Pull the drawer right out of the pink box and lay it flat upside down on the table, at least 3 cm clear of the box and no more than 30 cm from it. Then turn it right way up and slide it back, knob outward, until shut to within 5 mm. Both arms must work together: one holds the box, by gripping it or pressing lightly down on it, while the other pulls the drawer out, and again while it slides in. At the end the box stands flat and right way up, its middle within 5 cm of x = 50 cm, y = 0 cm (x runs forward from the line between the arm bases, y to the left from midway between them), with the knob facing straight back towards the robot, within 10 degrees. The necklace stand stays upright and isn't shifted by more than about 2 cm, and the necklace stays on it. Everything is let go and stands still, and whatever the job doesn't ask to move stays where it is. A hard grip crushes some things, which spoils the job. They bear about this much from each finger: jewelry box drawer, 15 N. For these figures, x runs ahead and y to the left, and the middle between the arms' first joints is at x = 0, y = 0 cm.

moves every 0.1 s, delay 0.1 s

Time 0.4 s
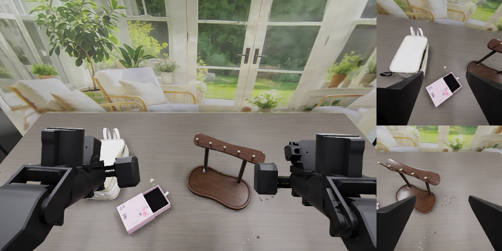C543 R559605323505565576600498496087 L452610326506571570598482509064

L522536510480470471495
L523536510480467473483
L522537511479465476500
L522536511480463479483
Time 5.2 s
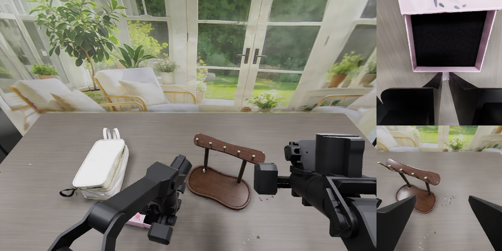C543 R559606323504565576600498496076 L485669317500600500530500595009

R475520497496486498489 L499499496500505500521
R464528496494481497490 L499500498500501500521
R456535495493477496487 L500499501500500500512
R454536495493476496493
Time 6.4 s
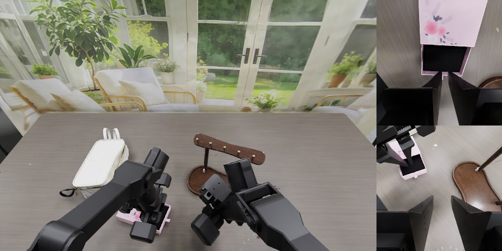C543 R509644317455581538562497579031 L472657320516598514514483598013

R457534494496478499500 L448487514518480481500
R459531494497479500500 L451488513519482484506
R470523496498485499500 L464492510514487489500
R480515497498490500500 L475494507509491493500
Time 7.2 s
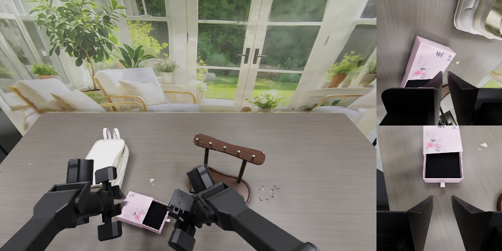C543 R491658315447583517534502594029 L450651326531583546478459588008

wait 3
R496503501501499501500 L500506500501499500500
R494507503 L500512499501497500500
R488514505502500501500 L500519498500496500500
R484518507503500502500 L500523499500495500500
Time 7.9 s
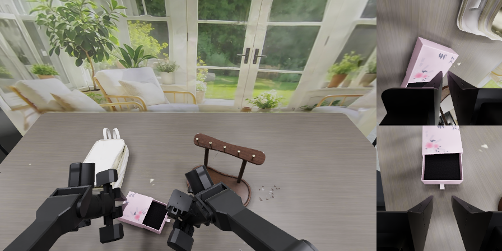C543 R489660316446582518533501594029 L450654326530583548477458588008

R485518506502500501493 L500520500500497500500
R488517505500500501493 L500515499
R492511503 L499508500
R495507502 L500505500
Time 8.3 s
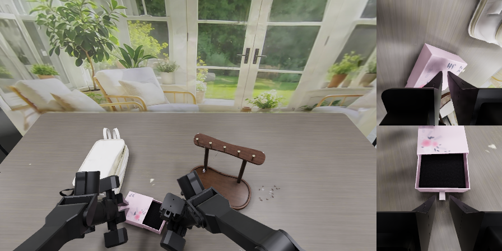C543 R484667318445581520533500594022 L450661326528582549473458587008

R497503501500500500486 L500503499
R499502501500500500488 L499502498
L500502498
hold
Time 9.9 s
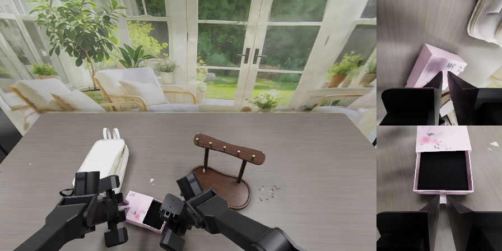C543 R484668318445581520533500594009 L451661326529582550473457586008

R524490492505495496500 L500502499
R526481492510492494500 L500502499
R529472491519485490500 L500502499
R531467492525481487500 L500502499
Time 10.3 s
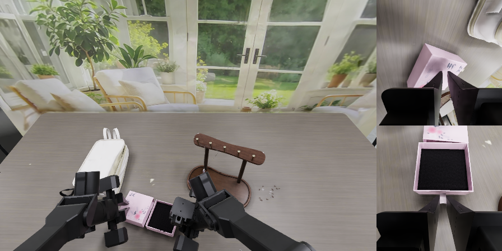C543 R494662315449583523525489596009 L451661326529582550473457586008

R532469491530477482500 L500502499
R533473491531476480500 L500502499
R534475491530476478500 L500502499
R534474491529477476500 L500502499
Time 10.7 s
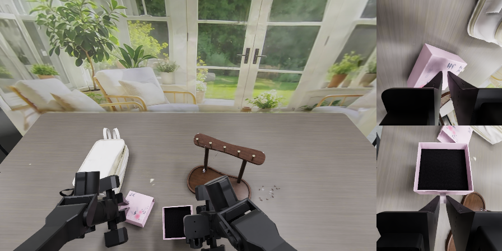C543 R506650311458581540486451586009 L451661326529582550473457586008

R535476491528478473500 L500502499
R535477490527478471500 L500502499
R535481490525479469500 L500502499
R535484491524480468500 L500502499
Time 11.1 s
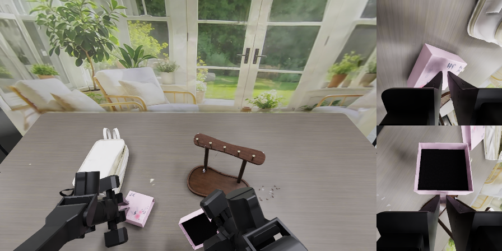C543 R519640307471576558441438552009 L451661326529582550473457586008

R536492491522482466500 L500502499
R536499490520483464500 L500502499
R534506490517485465500
R532510491515488467500
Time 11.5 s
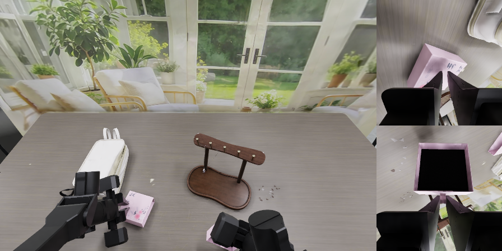C543 R533638303487567573408464516009 L451661326529582550473457586008

R525512493511491473500 L500502499
R519512495508493478500 L500502499
R512508497504496486500 L500502499
R507505497503498492500 L500502499
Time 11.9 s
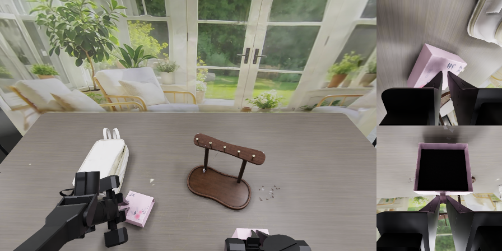C543 R542643300498559581400497500009 L451661326529582550473457586008

R504502499502499497500 L500502499
L500502498
L500502499
L499502499
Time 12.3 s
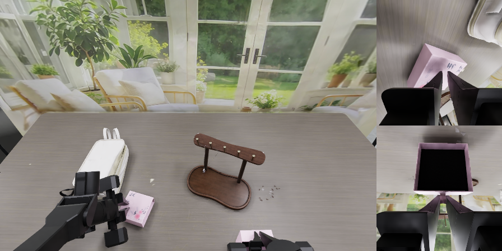C543 R544644300500557582400502498009 L451661326529582550473457586008

L500502499
hold
L500502499
hold
L500502499
L500502499
hold
R500502500
R500504500499500501500
R500507499
R499507499 L500502499
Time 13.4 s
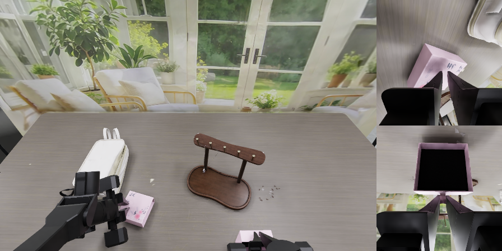C543 R544645300499558582400501498009 L451661326529582550473457586008

R499505499499499500522 L500502499
R500502499499500500522 L500502499
R500500499500500500511 L500502499
hold
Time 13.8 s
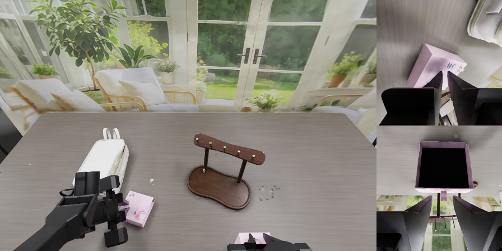C543 R544646300499558581400501498032 L451661326529582550473457586008

R501496499 L500502498
R500493497
R500486495497505506500
R500482494494510512500 L500502499
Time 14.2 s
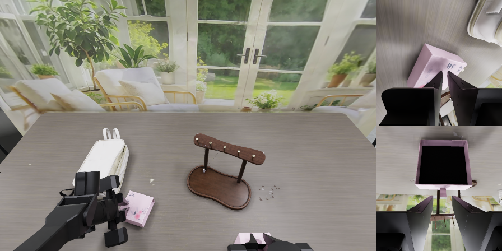C543 R544643299499559581400500499030 L451661326529582550473457586008

R500485496489520523500
R500491499484528530500
R500495501482535534500
R499496501482539535500
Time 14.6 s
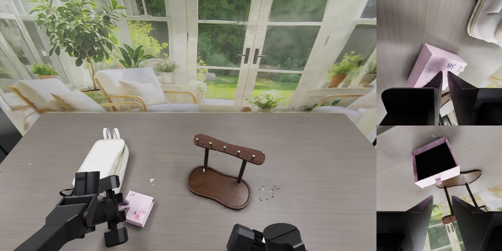C543 R544638298503571570410472532030 L451661326529582550473457586008

R500498501482542532500
R500498500482543530500
R499499500483545526500
R499500501483547524500
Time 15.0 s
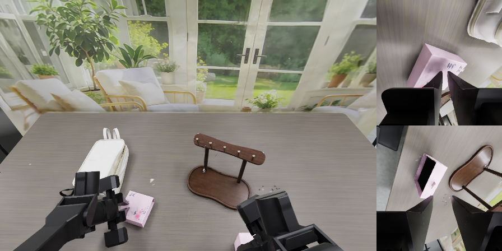C543 R545637299505587548461457582030 L451661326529582550473457586008

R499501501483549521500
R500501501482550518500
R500501500483551514500
R500501500483552512500
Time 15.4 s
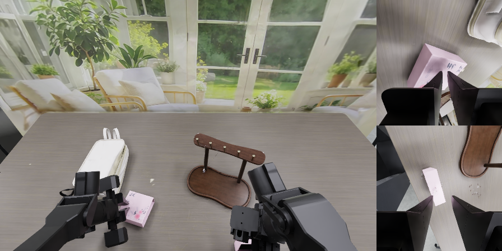C543 R545637299505597523534477591030 L451661326529582550473457586008

R499503500483552509500
R499503501483553506500
R499504500483551502500
R500504500484549500500
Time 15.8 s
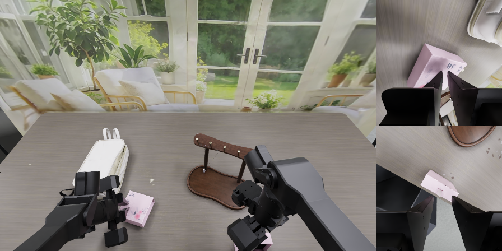C543 R545639299503600496589499546030 L451661326529582550473457586008

R500503500488536499500
R500502500492524499500
R500501500496510499500 L500502498
R500500500499503500500
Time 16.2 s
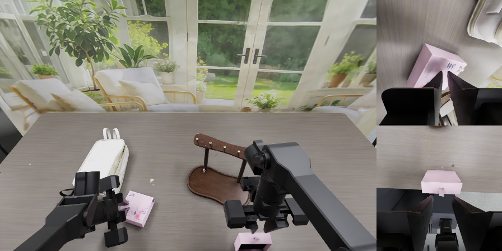C543 R545640299500598481600500503030 L451661326529582550473457586008

L500502499
L500502499
L500502498
hold
L500502499
L500502499
R500502500499500500500
R500504499497500500500
R500509498495500500494
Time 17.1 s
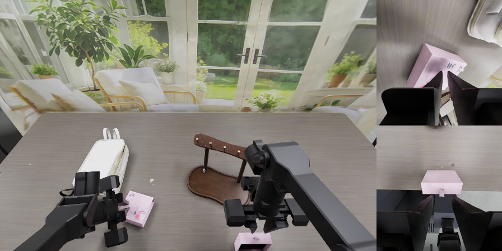C543 R545640299500598480600500501030 L451661326529582550473457586008

R499513498494500500494
R499515497493499500500
R500515497493499500500 L500502498
R500511498495500500500
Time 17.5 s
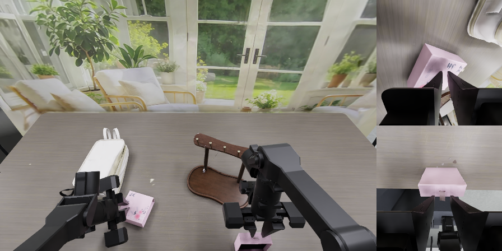C543 R545646298500596471600500502023 L451661326529582550473457586008

R499507499497500500500 L500502499
R500503500498500500486 L500502499
R500502500499500500486
L499502499
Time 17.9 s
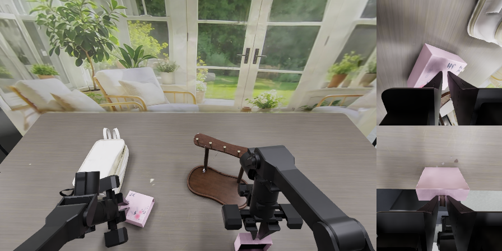C543 R545648297500595468600500502008 L451661326529582550473457586008

L499502499
hold
L501502499
R498495501503499500500 L500502499
R497490501505498501500 L500502499
R489481504515494503500 L499502499
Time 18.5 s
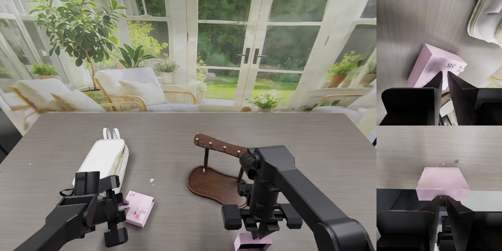C543 R544646298500596471600501503009 L451661326529582550473457586008

R481475507523491504500
R470481511533487507500 L500502499
R464491513539485509500 L500502499
R461500514542484511500 L500502499
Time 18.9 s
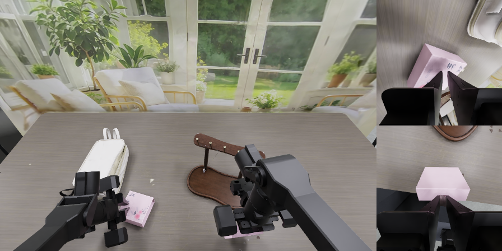C543 R536640300495600504598504517009 L451661326529582550473457586008

R460502514543485512500 L500502498
R460503513543487514500
R459502513543487516500 L500502499
R461500511541488518500 L500502499
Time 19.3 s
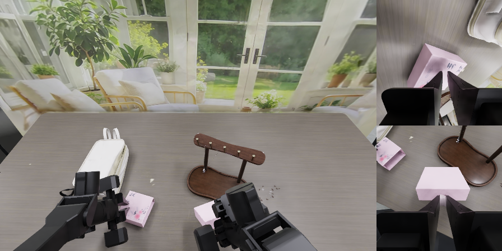C543 R520642306472578556592504540009 L451661326529582550473457586008

R462499510539489518500
R472497508529493514500
R481497505520496510500
R492498503510499505500 L500502499
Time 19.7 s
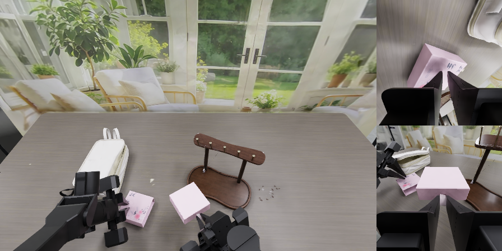C543 R507642310450537579585501553009 L451661326529582550473457586008

R497499501504499502500
hold
L500502499
L501502499
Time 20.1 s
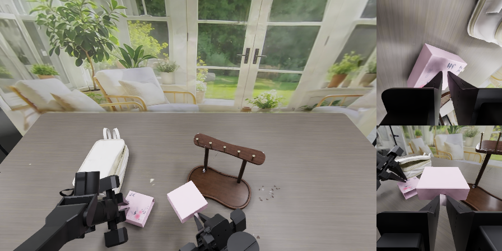C543 R505642311449531580584500554009 L451661326529582550473457586008

L500502499
L500502499
L500502499
R500505500 L500502499
R500510500 L500502499
R501522500499501499500 L500502499
R500531499 L500502499
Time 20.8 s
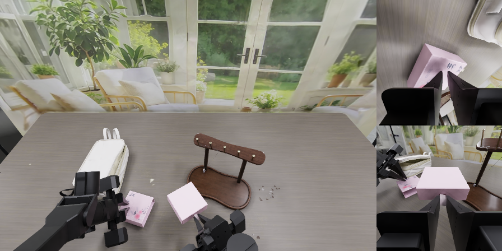C543 R505645311449531580584500554009 L451661326529582550473457586008

R500536498 L500502499
R501537499499500499500 L500502499
R501533499 L500502499
R501530500
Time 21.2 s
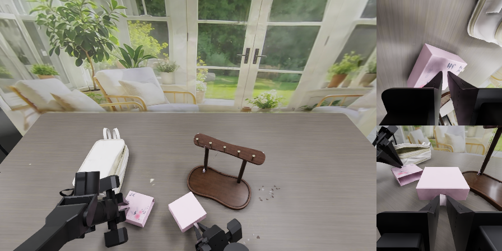C543 R505658310449533580584500554009 L451661326529582550473457586008

R500520500 L499502499
R500514499 L500502499
R500509500 L500502499
R500506500 L500502499
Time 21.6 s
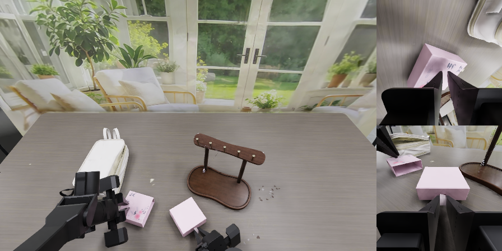C543 R506666310450533580584500554009 L451661326529582550473457586008

R500502500500500500522 L500502499
R500500500500500500522 L500502499
R501501500499500500511
L500502499
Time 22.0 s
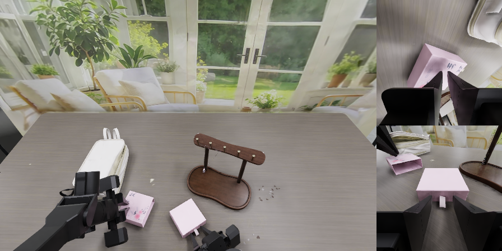C543 R506667310449533580584500554032 L451661326529582550473457586008

L500502499
hold
L500502499
R502499498
R503498496
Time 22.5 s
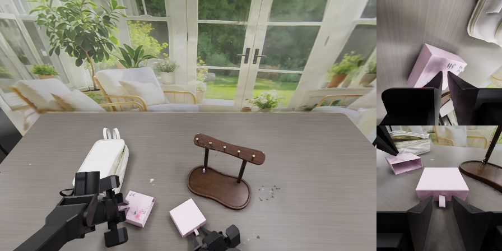C543 R506667310450534580584500554030 L451661326529582550473457586008

R505498492 L500502499
R507496489
R506496490 L500502499
R504497493 L500502499
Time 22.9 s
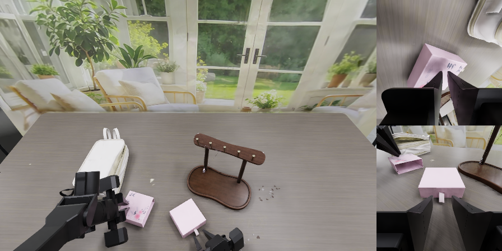C543 R508665306450534580584500554030 L451661326529582550473457586008

R502499496 L500502499
L500502499
L500502499
hold
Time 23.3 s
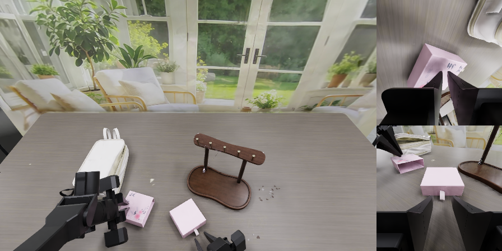C543 R508665305449534579584500554030 L451661326529582550473457586008

L500502499
L499502499
hold
L500502499
R499502503 L500502499
R497503505
R495505510501501500493
R493507512501501500493 L500502499
R493506511 L500502499
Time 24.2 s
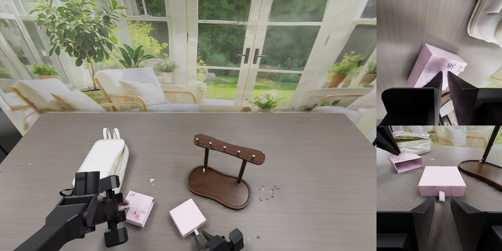C543 R507667308450534580585500553023 L451661326529582550473457586008

R495504508
R498503504500500500486 L500502498
R499501501501500500487
L500502499
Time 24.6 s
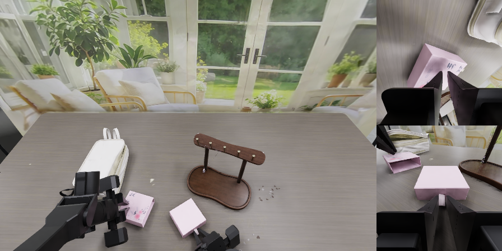C543 R506668310450533580585500553010 L451661326529582550473457586008

L500502499
L500503498
hold
R501496499498500499500 L500502499
R503491498497500499500 L500502499
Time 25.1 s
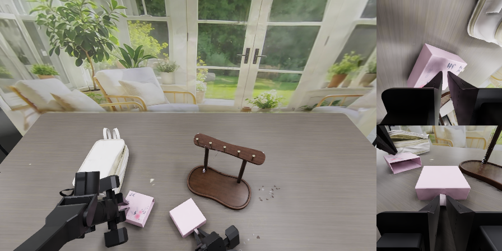C543 R505668310450533580585499553008 L451661326529582550473457586008

R511480493491502496500 L500502499
R511482493492502496500 L500502499
R516479488488502493500 L500502499
R526465484479505490500
